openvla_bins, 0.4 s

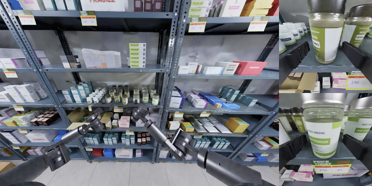R -32 91 833, 1 -29 96, 100 1 0, 80. L -336 90 837, 1 -29 96, 100 0 -1, 70. Base. Camera 496, 0 -89 -45

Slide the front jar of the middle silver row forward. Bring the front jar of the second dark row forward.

130 134 110 128 128 128 211 128 132 115 128 128 128 186 128 128 128
